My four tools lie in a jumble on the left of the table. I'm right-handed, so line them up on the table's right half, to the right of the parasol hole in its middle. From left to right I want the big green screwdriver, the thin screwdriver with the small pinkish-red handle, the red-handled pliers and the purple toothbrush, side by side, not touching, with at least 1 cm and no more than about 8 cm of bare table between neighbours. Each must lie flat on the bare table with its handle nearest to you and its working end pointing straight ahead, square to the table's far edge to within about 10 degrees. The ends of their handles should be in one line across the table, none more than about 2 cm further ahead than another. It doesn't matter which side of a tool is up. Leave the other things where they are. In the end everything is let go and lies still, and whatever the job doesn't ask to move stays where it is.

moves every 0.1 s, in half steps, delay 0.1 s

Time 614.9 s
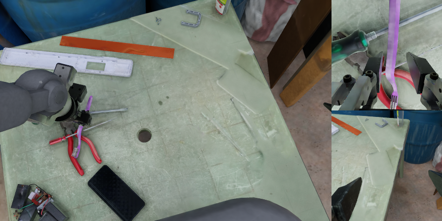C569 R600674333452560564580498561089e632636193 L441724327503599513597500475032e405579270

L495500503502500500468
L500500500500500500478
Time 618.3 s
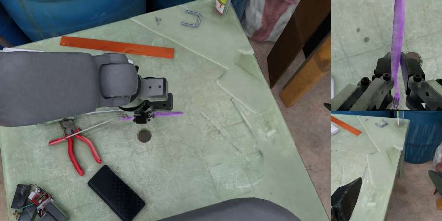C569 R600674333452560564580498561089e632636193 L497709330523596514487518402013e430571282

L602514501515562497490
L603516505519564498490
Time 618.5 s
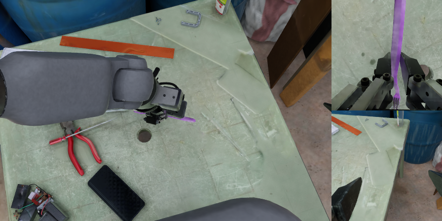C569 R600674333452560564580498561089e632636193 L508711331528595514466523409013e433575285

L599522505521564498490e530550541
L597524506521564498490e520564543
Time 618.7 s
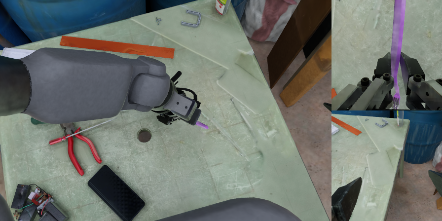C569 R600674333452560564580498561089e632636193 L517713331530594515444530422013e436579289

L602524501519560496490
L601524505521560498490
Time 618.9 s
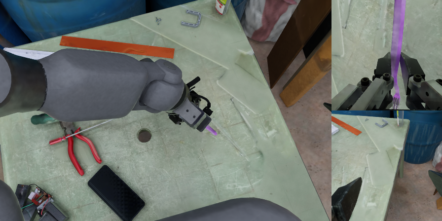C569 R600674333452560564580498561089e632636193 L527715331535593514429536439013e438586293

L589534505517550497490e485628542
L583542505513538495490e484646536
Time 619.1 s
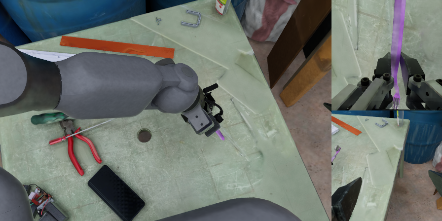C569 R600674333452560564580498561089e632636193 L536718332537592514418539458013e437597297

L560542505507520495490
L542538503503508497490
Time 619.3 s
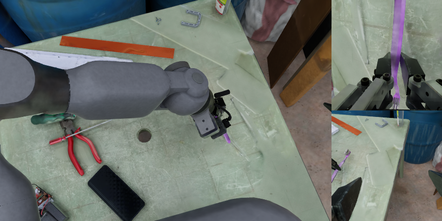C569 R600674333452560564580498561089e632636193 L543723332539591514415542468013e437611300

L525530507e497580505
L518528504500502500490e495570503
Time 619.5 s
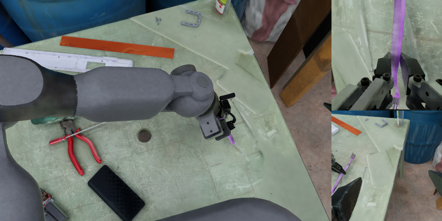C569 R600674333452560564580498561089e632636193 L545726333539591514414542470013e437617301

L513520505
L509516504
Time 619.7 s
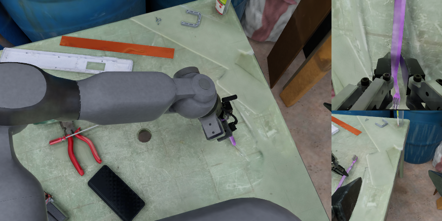C569 R600674333452560564580498561089e632636193 L546728333540591514414542469013e436621301

L505508503e498524500
L502504500e496516499
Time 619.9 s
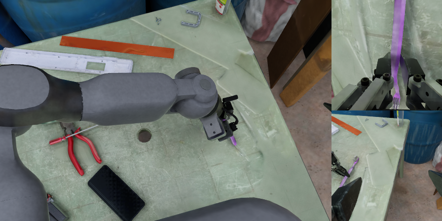C569 R600674333452560564580498561089e632636193 L547729333540591514414542470013e437624301

L502500502500500498514
L499502504500500500511
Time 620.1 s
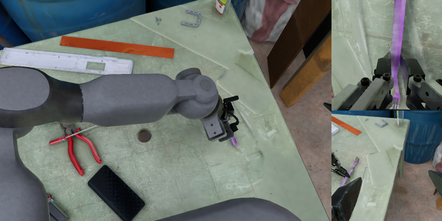C569 R600674333452560564580498561089e632636193 L547729333540591514415542470014e436625301

L500502502500500500509
hold
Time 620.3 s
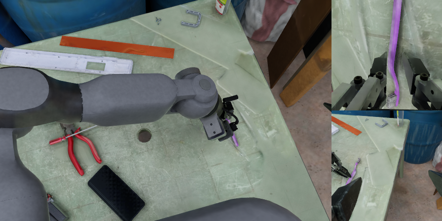C569 R600674333452560564580498561089e632636193 L547729334540591514415542470023e436625301

hold
hold
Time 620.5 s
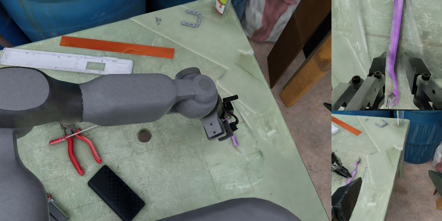C569 R600674333452560564580498561089e632636193 L547729333540591514415542470023e436625301

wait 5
L485474495498498500500
L469448491
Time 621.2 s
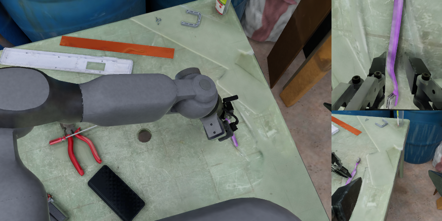C569 R600674333452560564580498561089e632636193 L546728333540591513415542469023e434623301

L436430495496488501500
L412430492491480504500e415474466
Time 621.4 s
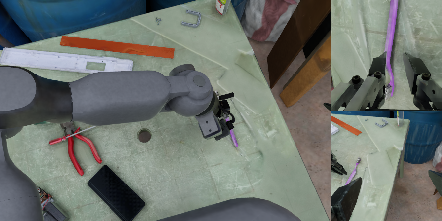C569 R600674333452560564580498561089e632636193 L540721332539591513416541465023e429621299

L387448494485470505505e407486458
L385464494481464502505
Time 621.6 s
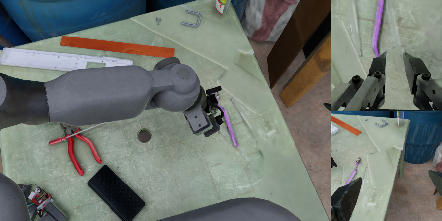C569 R600674333452560564580498561089e632636193 L529716332536592512419537455024e420618295

L374478498482460506507
L375478500484460507505
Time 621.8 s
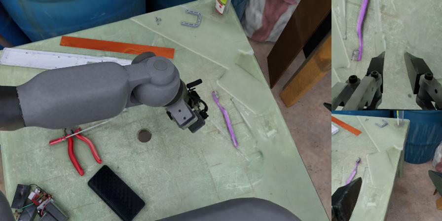C569 R600674333452560564580498561089e632636193 L515714332532594511426532441028e411617290

L375482500484460507506
L373486500484460507500
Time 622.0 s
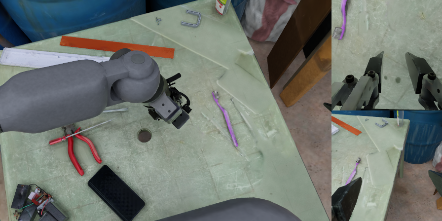C569 R600674333452560564580498561089e632636193 L503712332529595509435527429031e404615284

L371492499486460507506
L369496499486460507500
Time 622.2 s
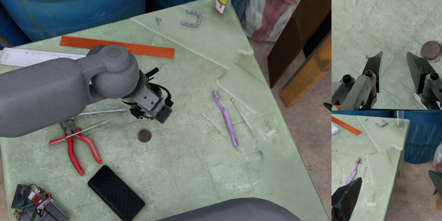C569 R600674333452560564580498561089e632636193 L490711332525596508445521419034e398614278

L369500499486458509506
L371502501486458509500e460478449
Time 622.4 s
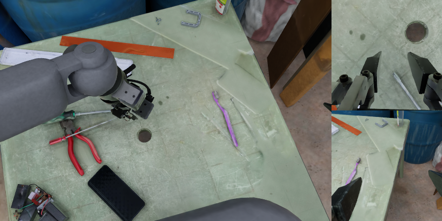C569 R600674333452560564580498561089e632636193 L476711332521598507457515411037e393613273

L371504503488458508506e464478449
L364506504490456510500
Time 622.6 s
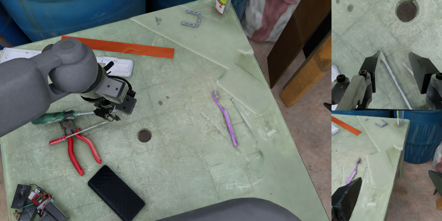C569 R600674333452560564580498561089e632636193 L464712332518598505470510405040e389611268

L365510500490456510506
L369510501490456510500
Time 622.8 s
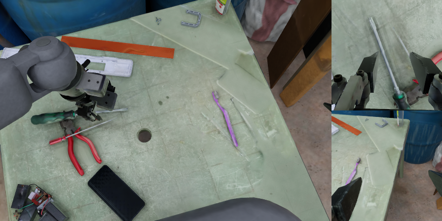C569 R600674333452560564580498561089e632636193 L450713332513599504485506401043e386611263

L373512502492458510506
L379512503494460509500
